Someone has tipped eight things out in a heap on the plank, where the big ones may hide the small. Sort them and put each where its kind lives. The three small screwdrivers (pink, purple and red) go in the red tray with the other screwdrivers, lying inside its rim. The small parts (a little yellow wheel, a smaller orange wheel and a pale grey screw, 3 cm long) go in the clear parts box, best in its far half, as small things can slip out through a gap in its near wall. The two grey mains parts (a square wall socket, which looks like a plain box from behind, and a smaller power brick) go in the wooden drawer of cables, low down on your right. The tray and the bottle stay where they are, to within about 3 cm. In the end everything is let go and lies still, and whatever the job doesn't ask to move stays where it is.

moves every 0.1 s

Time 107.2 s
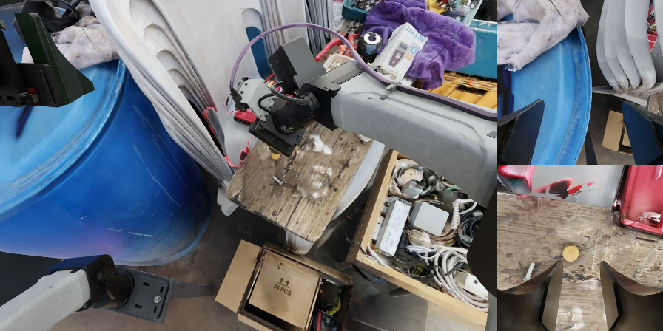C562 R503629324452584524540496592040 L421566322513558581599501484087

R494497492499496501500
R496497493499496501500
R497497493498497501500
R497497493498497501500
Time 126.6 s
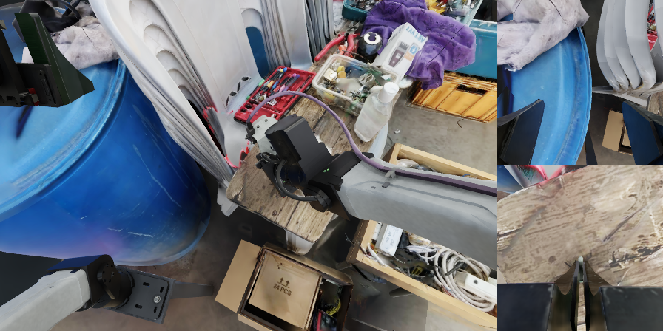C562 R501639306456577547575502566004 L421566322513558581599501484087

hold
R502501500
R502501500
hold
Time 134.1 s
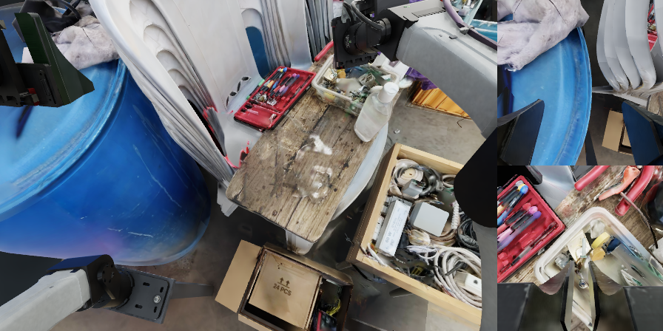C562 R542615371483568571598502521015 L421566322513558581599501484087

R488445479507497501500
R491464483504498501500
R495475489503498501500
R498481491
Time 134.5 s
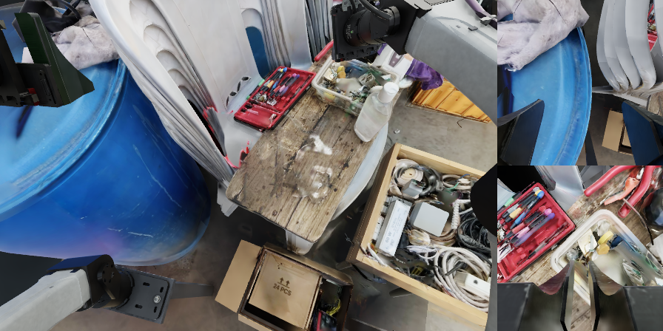C562 R539608369481566573597502523015 L421566322513558581599501484087

R499481492
R498480493503499501500
R498480493503499501500
R498479494504499501500
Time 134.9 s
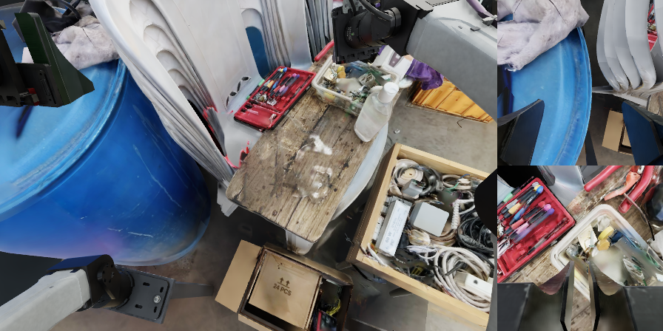C562 R540608367481567572597502523015 L421566322513558581599501484087

R497479497504499501500
R497486500503499501500
R497495501
R497502502
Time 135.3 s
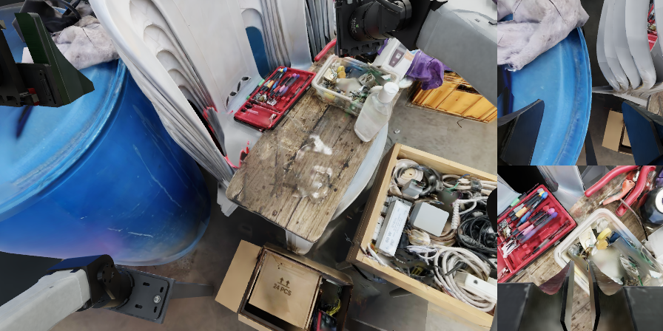C562 R539603366481564574597502524015 L421566322513558581599501484087

R498503502
R498503502
R499503502
R499502502
R499502502
R500502502
R500502502
R500502502
R500502502
R500502502
R500502502
R500502502
R500502502
R500502502
R500503502
R500504501
R500504500
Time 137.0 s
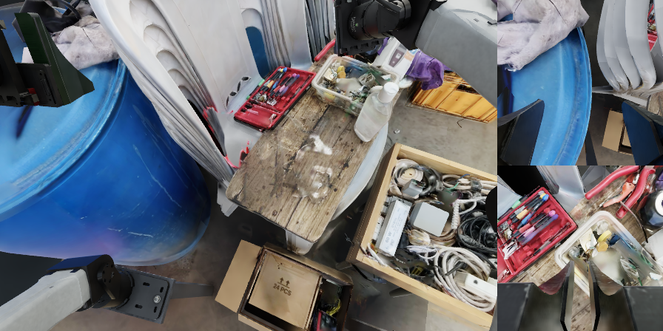C562 R539603367480564575597502524015 L421566322513558581599501484087

R500504500
R500502500
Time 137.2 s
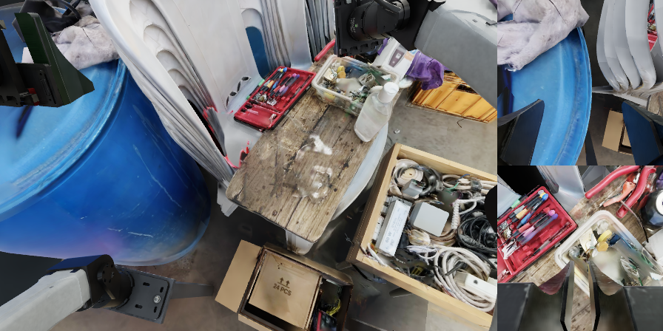C562 R539603367481564574597502524015 L421566322513558581599501484087

done
